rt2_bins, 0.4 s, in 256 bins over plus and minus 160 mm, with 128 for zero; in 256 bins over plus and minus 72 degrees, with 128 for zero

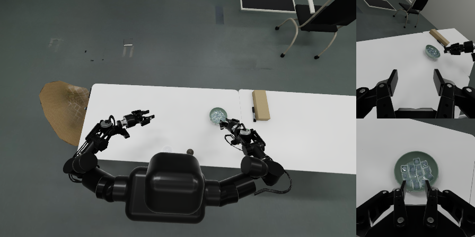R 447 -358 103, 61 23 -76, 34 -94 0, 42. L 418 135 247, 50 -79 -37, -65 -62 45, 63. Camera 42 -32 1212, 34 0 -94, 4 -100 2

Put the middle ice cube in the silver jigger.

0 148 121 114 127 129 124 138 128 128 128 128 128 128 66
